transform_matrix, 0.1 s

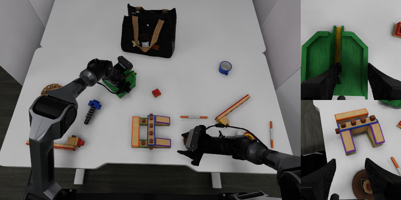R 200 -128 74, 20 68 -71, 96 -27 1, 59. L 469 122 40, 23 -24 -94, -69 -72 1, 55. Camera -3 -9 848, 44 1 -90, 3 -100 0
right matrix: 0.189 0.962 0.195 0.200 0.685 -0.272 0.676 -0.128 0.703 0.006 -0.711 0.074; gripper: 0.059
left matrix: 0.685 -0.691 0.231 0.469 -0.649 -0.723 -0.238 0.122 0.332 0.013 -0.943 0.040; gripper: 0.055

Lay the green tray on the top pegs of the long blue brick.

right matrix: 0.189 0.962 0.196 0.200 0.686 -0.272 0.675 -0.128 0.703 0.007 -0.711 0.074
left matrix: 0.684 -0.686 0.248 0.470 -0.644 -0.728 -0.236 0.126 0.342 0.002 -0.940 0.058; gripper: 0.014
